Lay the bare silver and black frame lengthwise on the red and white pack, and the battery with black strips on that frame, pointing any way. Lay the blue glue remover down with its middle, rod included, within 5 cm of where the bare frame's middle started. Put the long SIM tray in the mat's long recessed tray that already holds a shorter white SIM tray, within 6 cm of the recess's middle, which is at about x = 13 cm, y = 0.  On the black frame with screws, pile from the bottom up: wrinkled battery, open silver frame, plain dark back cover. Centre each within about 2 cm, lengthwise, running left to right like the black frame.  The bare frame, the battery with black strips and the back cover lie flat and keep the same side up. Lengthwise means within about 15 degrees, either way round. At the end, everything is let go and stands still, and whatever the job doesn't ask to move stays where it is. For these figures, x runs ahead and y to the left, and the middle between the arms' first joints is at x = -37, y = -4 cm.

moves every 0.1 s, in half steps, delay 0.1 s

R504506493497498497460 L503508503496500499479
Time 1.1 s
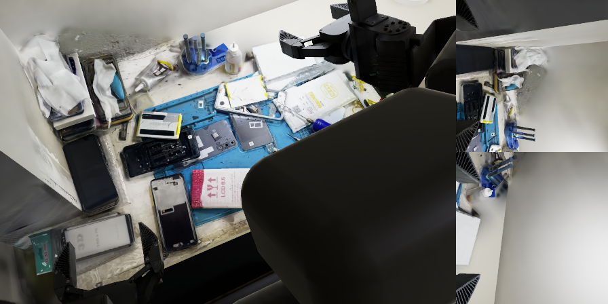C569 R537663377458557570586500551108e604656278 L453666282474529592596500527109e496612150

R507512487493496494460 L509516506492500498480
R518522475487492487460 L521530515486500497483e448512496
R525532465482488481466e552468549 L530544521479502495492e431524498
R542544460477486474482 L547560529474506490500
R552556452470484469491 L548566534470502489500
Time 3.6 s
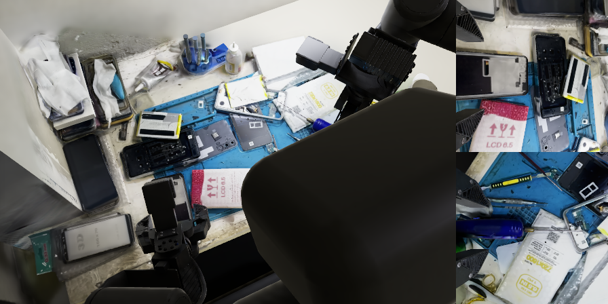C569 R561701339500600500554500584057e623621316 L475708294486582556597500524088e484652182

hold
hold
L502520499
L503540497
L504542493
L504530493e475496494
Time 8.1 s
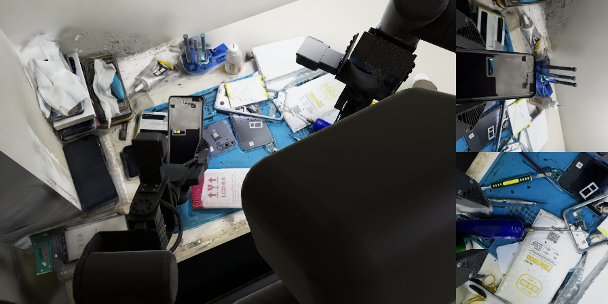C569 R561701339500600500554500584057e623621316 L482693330517554583599487489072e475657195

L544474541519538506490e492510533
L546480531516540510490e492508533
L549486519513544513490e492508535
L554494508509546514490e490508535
L552502498506546518490e490506535
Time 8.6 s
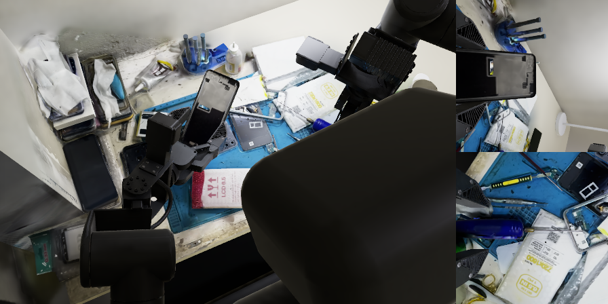C569 R561701339500600500554500584057e623621316 L494687337544543579588499452072e473659202

L550512487504546519490e490506533
L544522477499546520490e492504533
L538530470495546521490e492504533
L529534464493546523490e492502533
L520538457491544522490e491502531
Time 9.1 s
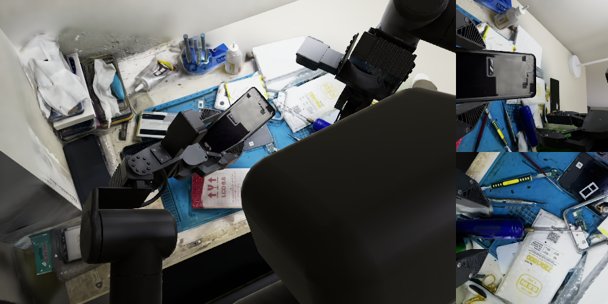C569 R561701339500600500554500584057e623621316 L506691331565553555558512420072e470660210

L511542453489540522490e492502527
L503544451486538524490e494500525
L497542452484534523490e494500525
L490538455485532521490e495500523
L485534458485528521490e495500521
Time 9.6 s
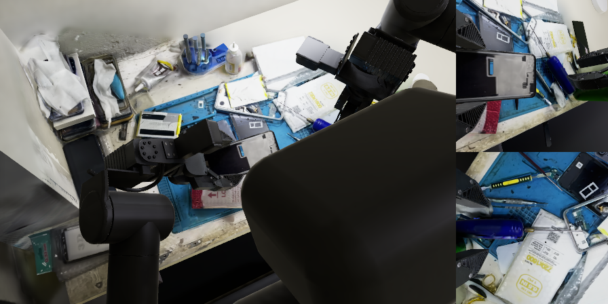C569 R561701339500600500554500584057e623621316 L507700318567571524524510403072e468661217

L482530463487522520490e496500518
L485524468488520516490e497500514
L486522472489516512490e497500512
L488514481492510508490e498500510
L493510488494506507490e499500504
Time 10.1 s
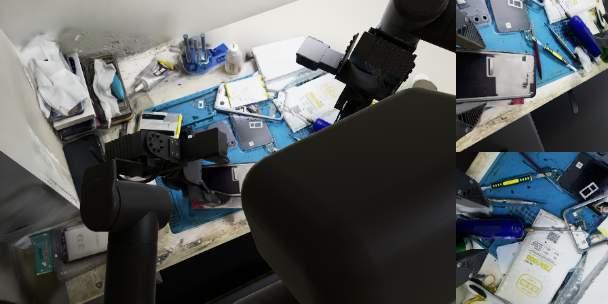C569 R561701339500600500554500584057e623621316 L503706310559581504505501400072e467660221

L497506495e501500502
L500504498
L500504498
L500504498
L500504498
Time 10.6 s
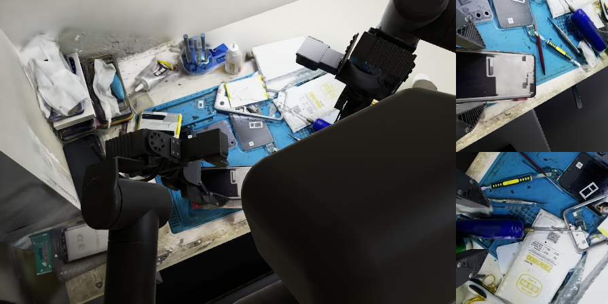C569 R561701339500600500554500584057e623622316 L502707309557582502503500400072e467660221

hold
hold
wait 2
R496522499 L500514500
R493544496500502500500 L500526500
R492552492 L500526500e466492496
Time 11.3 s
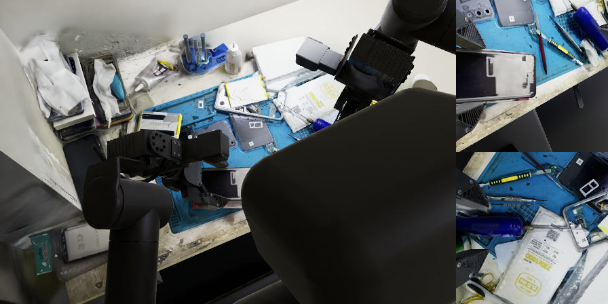C569 R561703340500600501554499584057e623622316 L502709309557582502503500400072e467660221

R494550492e497508497 L500518498e455490498
R495534495e503490505 L495512497
R502520500 L500506498
R501510502502500500460 L500502500500500498514e475494500
R498504500500500500460 L500500500500500498514e476494499
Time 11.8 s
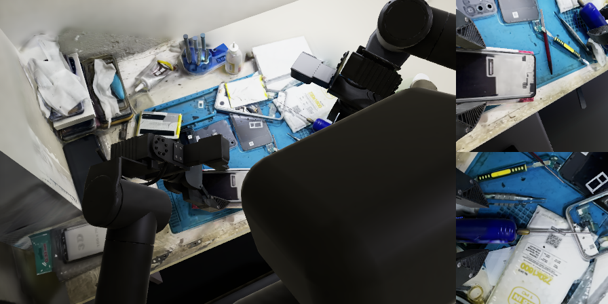C569 R560712339500600500555500584053e622625315 L503712309557582502503500400072e462659221

R496500499500500500461 L496498499500500500512
R498500501500500500478 L502498500500500498506
R498500501500500500484
R498500501500500500484
R498500500502500500484
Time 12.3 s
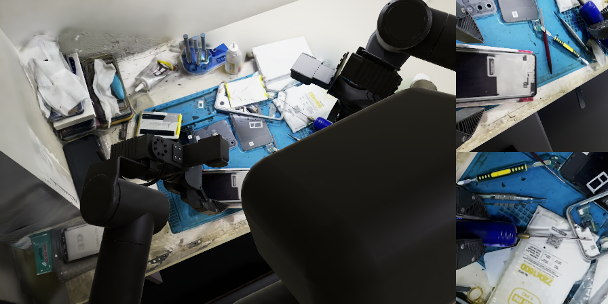C569 R560712338500600500555500584026e622625315 L503712309557582502503500400085e459658221

hold
R496486501 L498486500
R493472504 L498474500
R488448509e501454531 L500452502
R485432511e502442535 L498438501e457486509
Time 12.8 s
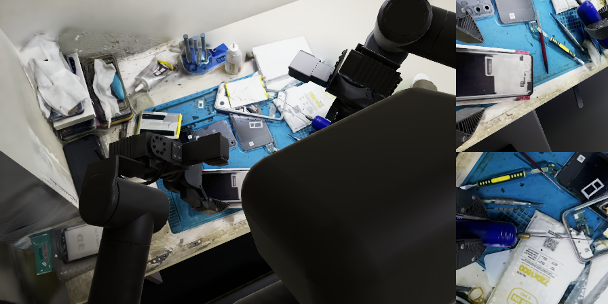C569 R559710338500600500554500584026e621624315 L503710308558582501503500400085e459658221

R494454517 L497458505e459486509
R497484512 L498486501
hold
hold
hold
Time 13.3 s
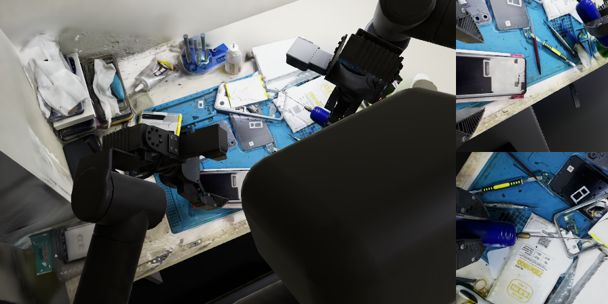C569 R557702339500600500554500584026e621618320 L502702309557582502503500400085e454657220

hold
R484496490500502500490 L507486479504482499500
R464494477498502501490 L512472458507466496500
R431496453495500503490 L505468433508458492500
R409498440497502503490 L494468429510452490500e528478352
R387502423495502505490 L482470426510450492500e536462346
R378504414495502505490e421520523 L479470423508452492500
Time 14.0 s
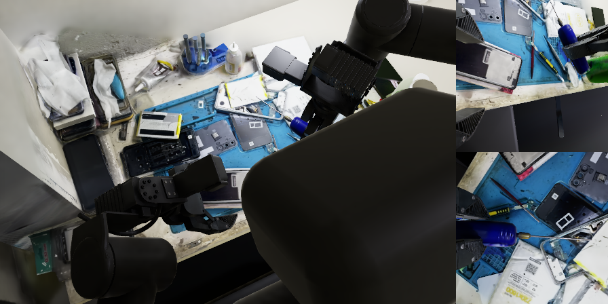C569 R545701332499600499557501582026e616620322 L503695300557578525532507406085e459656199

R371506411493500504490e411518522 L472472424508452492500
R376506414495500503490 L468474425507452489500
R376510416495502503490 L464476426507452489500
R375512410493502504490 L457478427506450491500
R375516410493502504490e389516493 L455480428506450491500
